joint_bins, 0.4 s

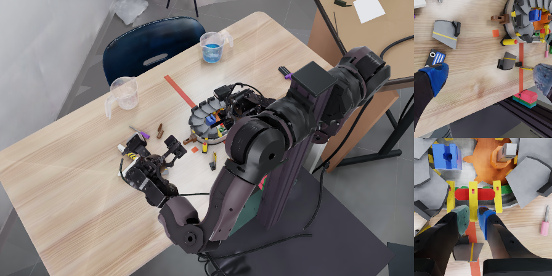R joints 10 -7 -31 88 -7 -40 -71, 267 -9 78, 33 -3 -94, -7 -100 1, 9. L joints 15 -53 -12 96 -85 -13 61, 238 242 156, 41 -52 -75, -8 -84 54, 92. Camera -261 462 1105, 43 -31 -85, -59 -81 0

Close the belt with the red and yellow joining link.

128 128 128 127 129 128 129 0 128 128 128 128 128 128 128 254
